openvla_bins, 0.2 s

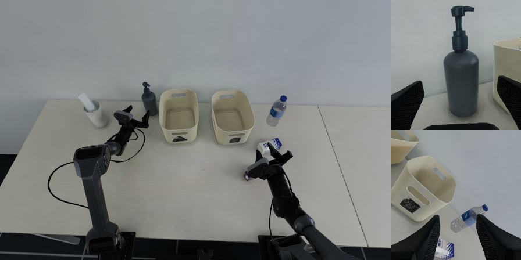R 259 74 814, -9 -72 69, 65 -57 -51, 46. L -277 -95 1068, 33 -77 55, 94 27 -19, 91. Camera 952, -1 -56 -83

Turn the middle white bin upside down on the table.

117 120 145 126 148 107 112 123 135 115 124 128 129 223
